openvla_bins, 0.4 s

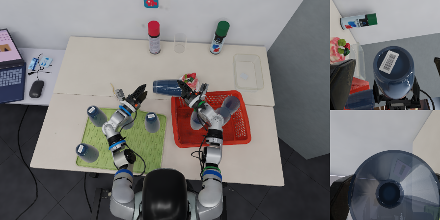R 61 -104 910, -66 -71 25, 5 29 96, 76. L -87 -87 912, 63 -74 23, 4 -27 -96, 81. Camera 1015, 0 -39 -92

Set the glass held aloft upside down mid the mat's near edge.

124 128 128 128 122 130 187 133 128 129 125 133 127 255
